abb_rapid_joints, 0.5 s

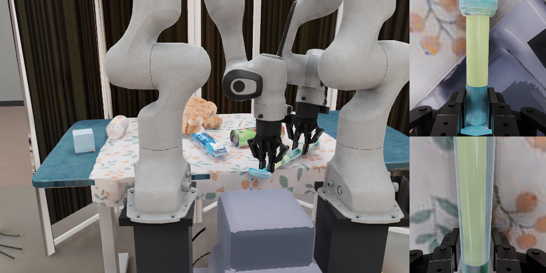R joints 22 9 -12 -159 31 154 -25, 320 -182 24, -20 16 -97, -63 -78 0, 25. L joints -9 11 -43 -164 44 169 -101, 149 -44 24, 0 0 -100, -62 -78 0, 18. Camera -906 119 458, 95 2 -30, 2 -100 -1
T_ROB_R: MoveAbsJ [22.3,8.6,-11.6,-158.5,31.0,153.8,-25.0], vmax, fine, tool0;
T_ROB_R: g_MoveTo 25.4;
T_ROB_L: MoveAbsJ [-8.8,10.7,-42.9,-164.3,43.7,169.2,-100.7], vmax, fine, tool0;
T_ROB_L: g_MoveTo 17.7;

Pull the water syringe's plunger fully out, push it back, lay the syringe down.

T_ROB_R: MoveAbsJ [22.7,3.8,-13.3,-159.7,25.6,151.0,-20.8], vmax, fine, tool0;
T_ROB_R: g_MoveTo 0.0;
T_ROB_L: MoveAbsJ [8.1,3.6,-66.1,-166.9,17.6,167.9,-81.6], vmax, fine, tool0;
T_ROB_L: g_MoveTo 0.0;
